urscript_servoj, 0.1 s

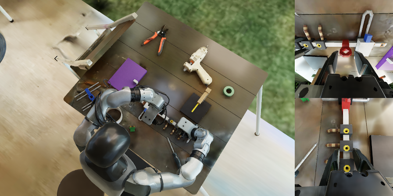R joints -71 -54 64 41 34 -11 73, 318 -131 17, -2 65 -76, 100 4 0, 30. L joints -120 24 -115 34 -12 -38 -61, 315 5 60, 9 1 -100, -3 100 1, 41. Camera 51 -151 1237, 23 19 -96, 61 -79 -1
servoj([-1.2338, -0.9350, 1.1225, 0.7070, 0.6012, -0.1947, 1.2779]) # right
rq_move(161) # right
servoj([-2.0895, 0.4241, -2.0100, 0.5961, -0.2099, -0.6636, -1.0684]) # left
rq_move(128) # left

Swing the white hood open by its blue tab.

servoj([-1.2330, -0.9336, 1.1258, 0.7097, 0.5997, -0.1861, 1.2761]) # right
rq_move(254) # right
servoj([-2.0956, 0.4319, -2.0091, 0.5705, -0.2092, -0.6385, -1.0658]) # left
